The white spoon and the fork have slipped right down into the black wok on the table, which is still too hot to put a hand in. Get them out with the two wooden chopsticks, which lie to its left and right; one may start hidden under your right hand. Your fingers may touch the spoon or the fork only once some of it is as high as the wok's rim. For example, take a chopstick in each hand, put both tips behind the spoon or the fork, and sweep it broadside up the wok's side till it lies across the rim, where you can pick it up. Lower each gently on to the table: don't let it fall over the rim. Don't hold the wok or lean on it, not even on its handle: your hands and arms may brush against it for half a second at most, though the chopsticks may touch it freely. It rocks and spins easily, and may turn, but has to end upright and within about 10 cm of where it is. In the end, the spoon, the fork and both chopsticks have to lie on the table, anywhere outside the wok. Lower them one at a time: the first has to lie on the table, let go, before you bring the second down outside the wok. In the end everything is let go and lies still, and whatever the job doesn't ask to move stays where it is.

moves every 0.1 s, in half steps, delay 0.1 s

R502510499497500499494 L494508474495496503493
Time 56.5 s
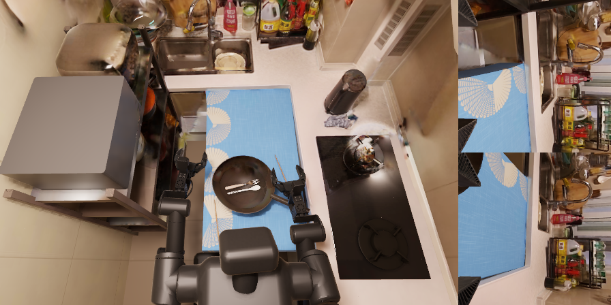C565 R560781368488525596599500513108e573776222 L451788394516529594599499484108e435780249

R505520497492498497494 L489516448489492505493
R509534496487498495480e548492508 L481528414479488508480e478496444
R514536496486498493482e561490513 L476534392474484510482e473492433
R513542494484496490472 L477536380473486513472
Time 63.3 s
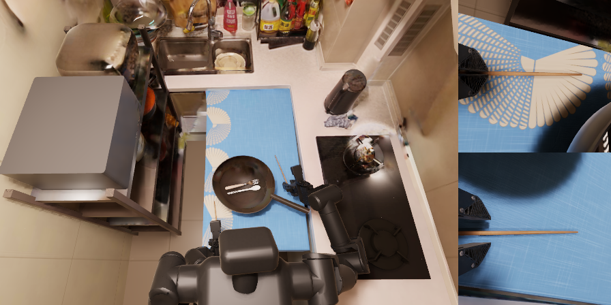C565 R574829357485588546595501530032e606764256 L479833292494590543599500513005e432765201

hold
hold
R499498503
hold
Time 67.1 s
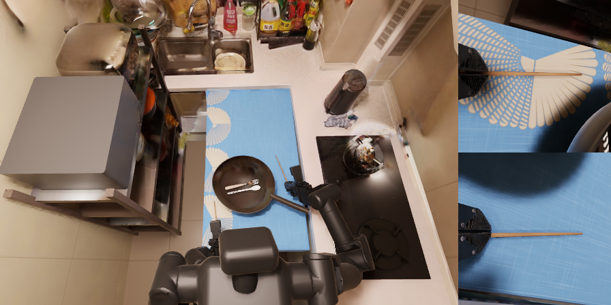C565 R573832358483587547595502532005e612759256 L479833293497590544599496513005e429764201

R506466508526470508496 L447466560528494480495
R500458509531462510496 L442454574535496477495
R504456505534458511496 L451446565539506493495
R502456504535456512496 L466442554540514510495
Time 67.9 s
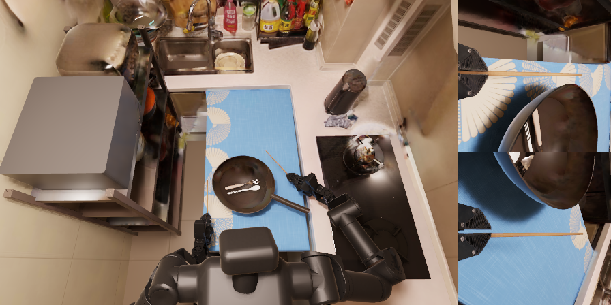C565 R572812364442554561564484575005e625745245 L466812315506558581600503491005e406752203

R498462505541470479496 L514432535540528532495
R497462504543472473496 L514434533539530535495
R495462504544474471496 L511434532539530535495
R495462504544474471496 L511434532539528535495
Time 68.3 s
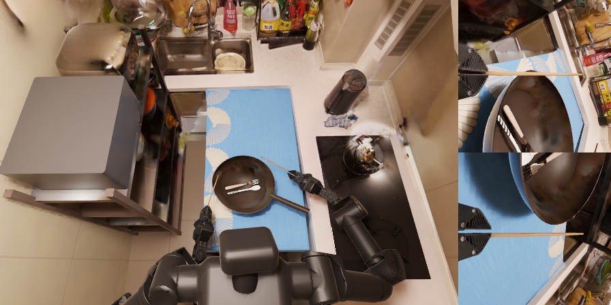C565 R571805365438546563545455577005e625744246 L467800321511538592593529477005e398750210

R491462504542474467496 L512442530535528537495
R491462504541476465496 L511448528531528538495
R484462503539478462496e508486503 L511462519526524545495
R478462501539478460496e511482499 L511474510521520550495
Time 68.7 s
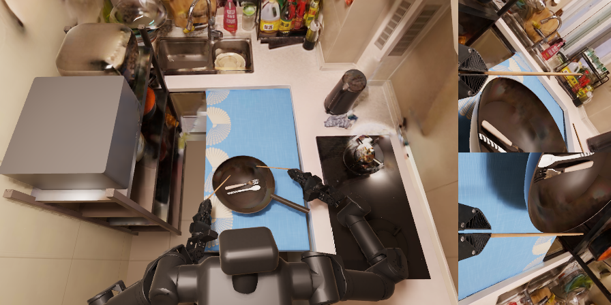C565 R569799366437543565517426565005e626742247 L469790327520520596575560472005e390747220

R474460501539478460496 L515482504517518550495
R475464499535480457496 L516486501516516552495
R474464497535480457496 L516488501516516552495e504514522
R471464496538478458496 L517490499514516553495
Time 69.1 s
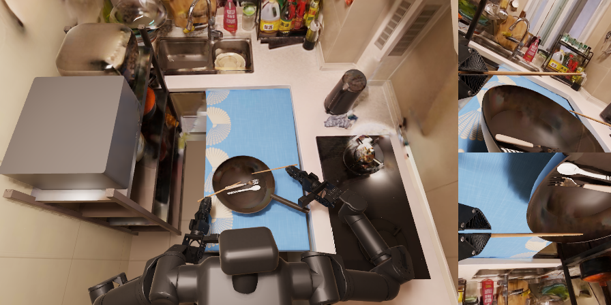C565 R565792366441543568483411542005e628737247 L470787328525517595541587474005e388747226

R472466498537480456496 L513492500514514553495
R472466498535480457496 L515494499514514553495
R471466494535480457496 L515494499514516553495
R475470494534482455496 L514496498512516554495
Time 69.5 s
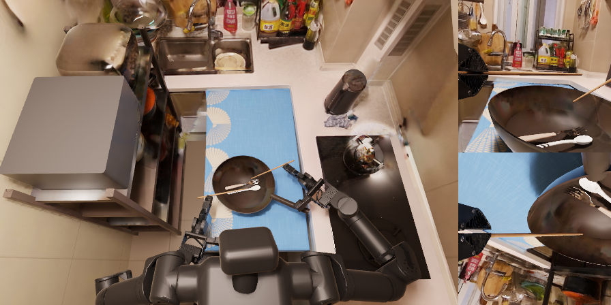C565 R560785367445543572451414514005e631732247 L472785329528517594501598482005e388750231

R477476489530488455496 L512494501513514556495
R481484487529492453496 L512496501513512556495
R482492484522496463496 L516496501511510557495
R486498484516498473496 L516494501511506557495
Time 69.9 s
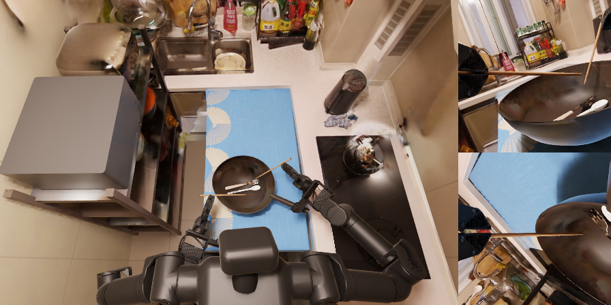C565 R557781366455543578425434493005e632728247 L474784329529521594460591492005e388751234

R490502487506498484496 L515490504511504557495
R493502490501498493496 L516490506509502557495
R496500495 L516488506510500555495
L518484505509500551495
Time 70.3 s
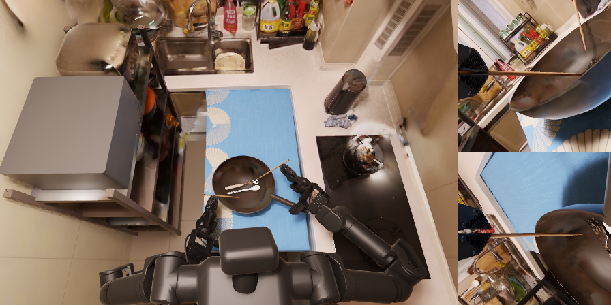C565 R556781364458543580419442489005e632728246 L477783329519525595422563499005e390754236

L515488504506502541495
L513484505508502532495
L508490503505500515495
L504492500
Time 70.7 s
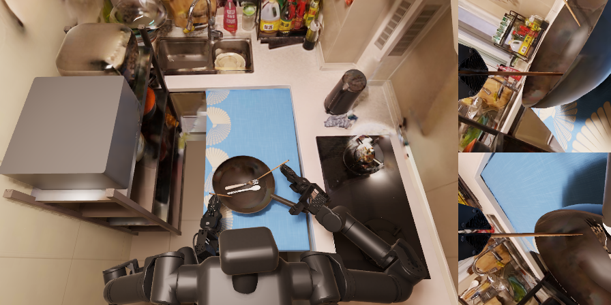C565 R555781364458543580419443489005e632728246 L479782330513526596410543501005e392756238

L504496498
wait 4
R501512502 L504510498
R502526504501500502496 L504524500
R501538506 L506536499
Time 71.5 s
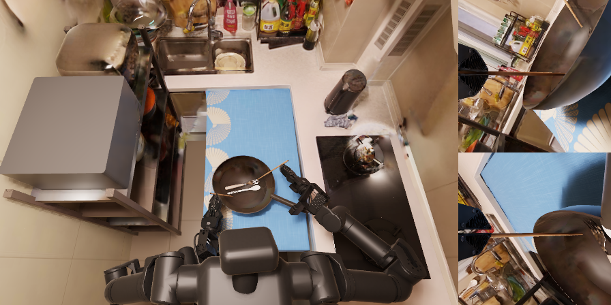C565 R555783364458543580419443488005e631730246 L480783330514525596410543501005e393757238

R501544506500502504496 L506540499
R499536503 L504536498
R498530501 L502528499
R496520497 L502518499
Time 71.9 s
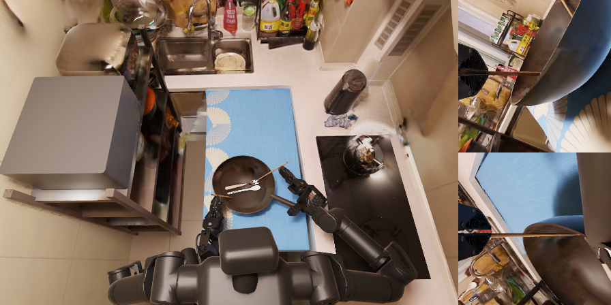C565 R555790365458542580419442488005e629736245 L481790330513525596410543501005e395759237

R497516493 L501512497
R495514489 L501506497
R491516486 L501506497
R484520485497500504496 L501504497
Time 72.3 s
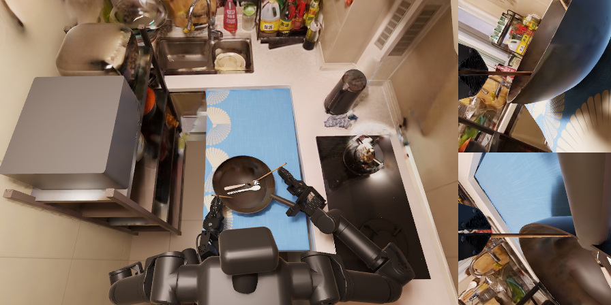C565 R554792364458542581420442488005e628738245 L481791330513525596410543501005e396760236

R478520486 L501504497
R471518485
R466516483
R460516481498498501496
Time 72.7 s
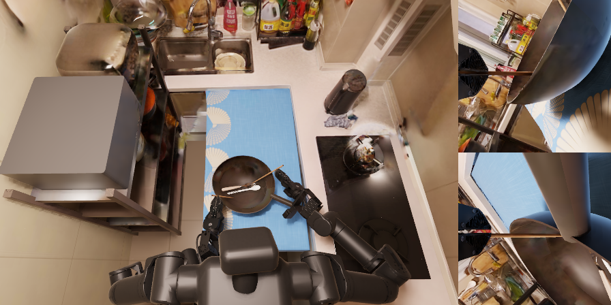C565 R549794362458541581420441488005e626741244 L481791330513525596410543501005e396760236

R461514483498496501496
R463514482
R463516482495496503496
R464516484495498504496
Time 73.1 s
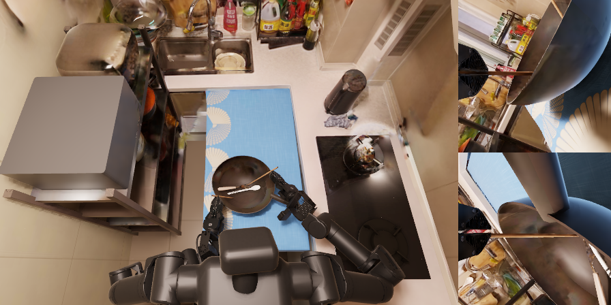C565 R543795360456541580421441487005e624745243 L481791329514525596410543501005e396760236

R467514487
R473512489497498504496
R478508491
R489506494
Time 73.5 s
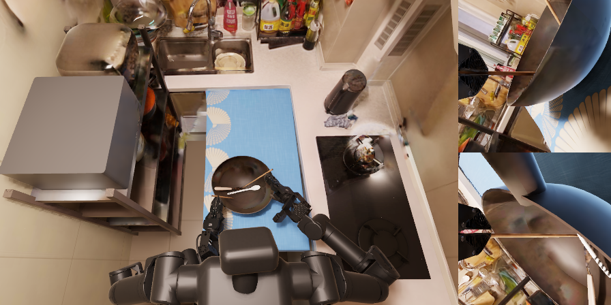C565 R538796358455541579422439487005e622748243 L481792329514525596410543501005e396760236

R494504496
R496504497
R496504497
R499504498
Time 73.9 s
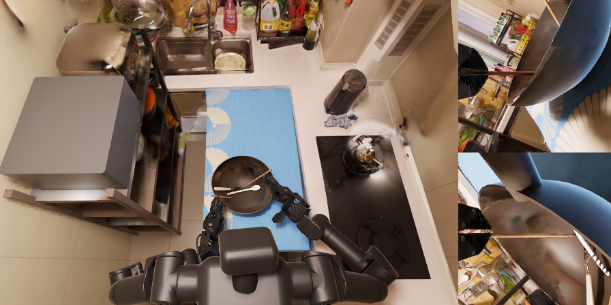C565 R537796358454541579422439487005e622749243 L481792329514525596410543501005e396760236

R499504498
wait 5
R499502498 L498492501503502496495
R497502499499502503496 L498484501505504491495
R496502497 L493486499509508476495
R496502497 L492492497513512463495
R496500497 L485504496510508456495
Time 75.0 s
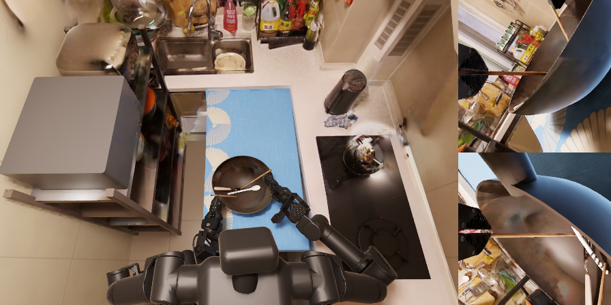C565 R536797357454541579423438488005e621750243 L481788330522518596417555509005e395758235

R495500498 L485506496503504450495
R495500498 L486502498496498444495
R493500499501502502496 L486500498491494444495
R493500499 L488496497491494443495
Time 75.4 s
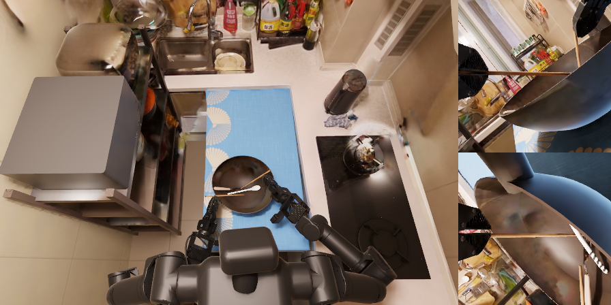C565 R536797357455541579423438488005e621750243 L478789329528507596443582510005e395758233

R493500499 L488492497490494441495
R495500498498502501496 L488490497488492442495
R495500498 L488490499489492443495
R492498497 L487492500489492443495
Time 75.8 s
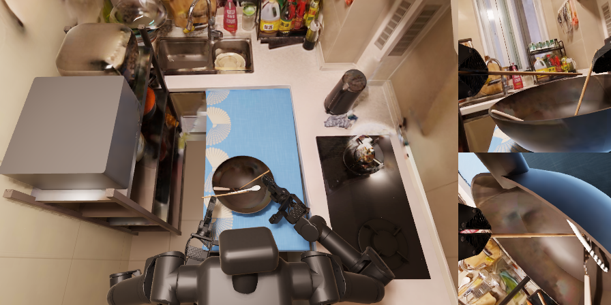C565 R535797357455541580423437489005e619752242 L475789329525504597488599499005e395758232

R490498498501502502496 L483490501491492443495
R490498498 L478494501491490443495
R490500498 L473500499490486445495
R492500497 L469508499491482447495
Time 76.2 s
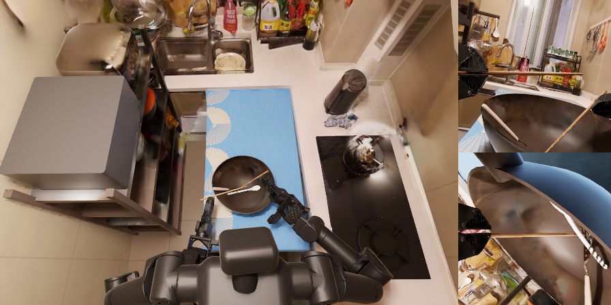C565 R533797357456541580423437490005e618753242 L472789328519503598530595491005e394756228

R489500496499500503496 L466514498490480445495
R489498496 L462520498490480445495
R490498498499502503496 L462520498491480447495
R488498499 L462522498489478448495
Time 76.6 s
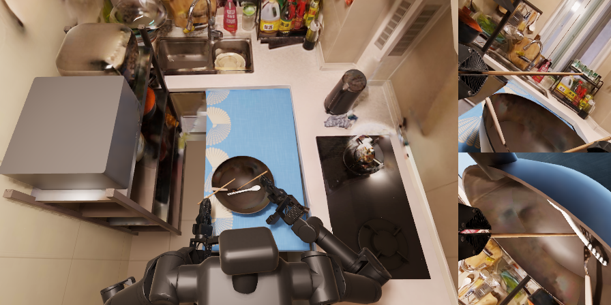C565 R532798356456541580424436490005e618754242 L466792328509505600563577491005e395755223

R488498497 L463522497489478448495
R488496497501502502496 L465524497489478448495
R487498495 L467528496487480449495
R485498496499502503496 L475540499478480453495
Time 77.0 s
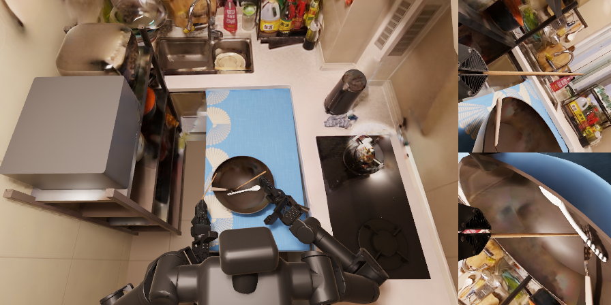C565 R530797356457540581424435491005e616756241 L459798327496515599591542497005e398755217

R485498496 L482550500470482459495
R482496495500502504496 L492556502462484462495
R480496494 L497562504459486464495
R480494494500504504496 L503558505457488469495
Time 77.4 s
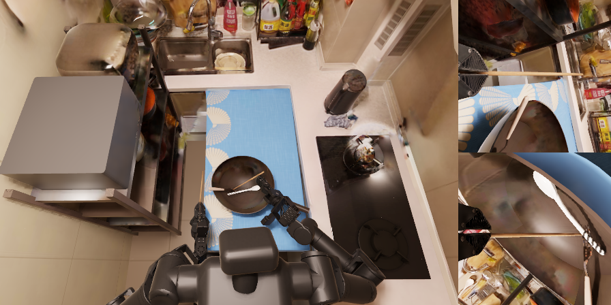C565 R527797355457539581425434493005e614758241 L458812326493544590599514501005e402757214

R478492495 L503556507456490472495
R478492495500502504496 L514544511452496483495e539546530
R479490497500502504496 L521538512450502493495e553564557
R483492497 L529522519454504495495
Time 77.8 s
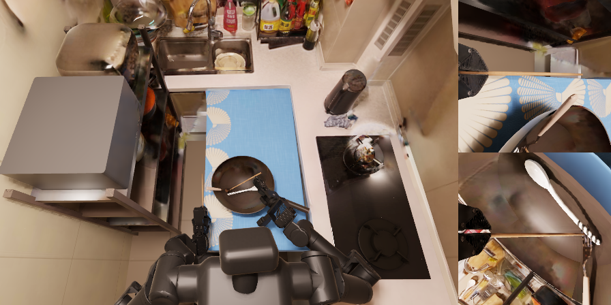C565 R524797355458539582427432495005e611760240 L461824323498572569600501502005e408763218

R488492499501502502496 L527522520453506500495
R496492500 L519520522468506502495
R496492502 L512520525480504500495
R499494503 L504520509487502501495
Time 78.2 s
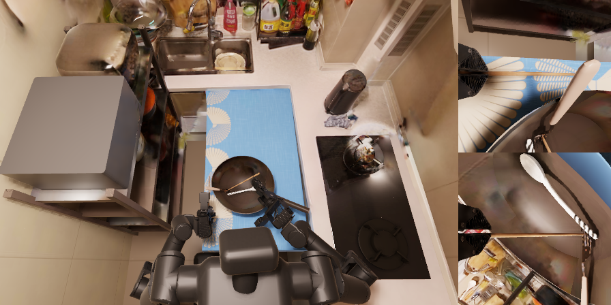C565 R522796354458539582427432496005e610762240 L467831324501590543600500498005e419775234

R499494503 L502514508
R501494502 L501508502
R501494502
R501494502
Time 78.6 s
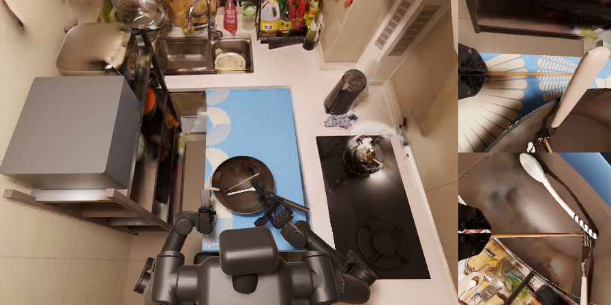C565 R521796354458539582427432495005e610762240 L467832325500591541600501498005e421776237

R501494502
R501494502
R501494502
R501496502
hold
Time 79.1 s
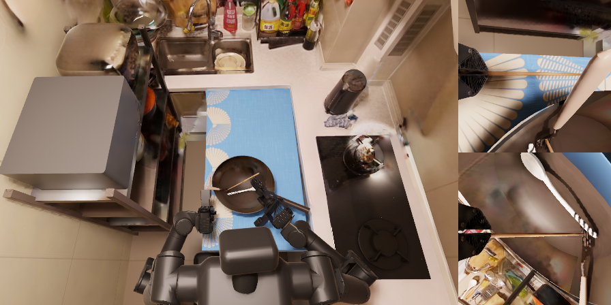C565 R521796354458539582427432495005e610762240 L467832325500591542600501498005e421776237

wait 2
L500500500500500500514
hold
L500494500500500500511
L499490498500500500505
